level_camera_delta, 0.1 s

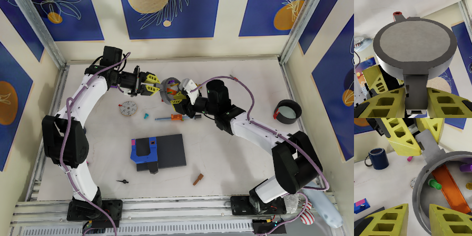R -18 746 516, -87 30 40, 42 4 90, 19. L -79 711 557, 92 38 6, 8 -34 94, 18. Camera 977, -1 86 51, 100 1 0

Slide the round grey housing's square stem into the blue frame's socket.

R492502503500499500499 L500500500500500500483
